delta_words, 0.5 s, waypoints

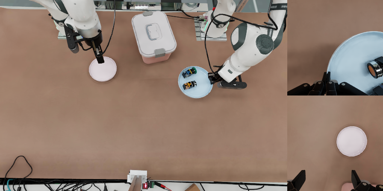R -205 703 448, -2 100 1, -31 -1 95, 89. L 372 847 371, -13 99 2, -99 -13 1, 3. Camera 1056, 0 94 33, 100 0 0

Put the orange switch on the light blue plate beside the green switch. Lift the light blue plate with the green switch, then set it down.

R right 5 up 3 near 4 tipnear 1 tipright 1 L right 135 down 96 away 7 cw 1 close 3
